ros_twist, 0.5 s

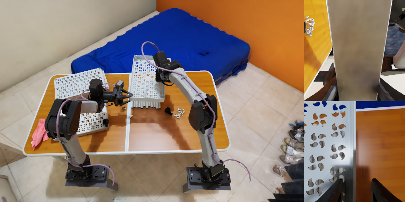R 499 -87 200, 55 -1 -84, -2 -100 1, 31. L 355 96 205, 1 -100 -3, 1 -3 100, 35. Camera -137 -37 947, 53 2 -85, 2 -100 -1

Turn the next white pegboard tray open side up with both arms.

right_twist: {linear: {x: 0.000, y: 0.000, z: -0.023}, angular: {x: 0.00, y: 0.00, z: 0.01}}
right_gripper: {position: 0.030}
left_twist: {linear: {x: 0.001, y: 0.000, z: -0.001}, angular: {x: 0.00, y: 0.01, z: 0.01}}
left_gripper: {position: 0.000}
